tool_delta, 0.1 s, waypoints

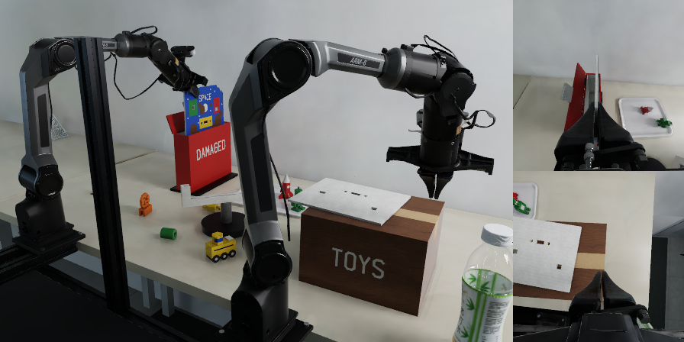R 318 273 723, 19 91 37, 89 0 -45, 4. L -186 185 1315, 39 63 67, 87 -1 -49, 5. Camera 491, 0 31 95, 100 0 0

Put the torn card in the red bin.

R500499500500500500499 L498499500500503501495
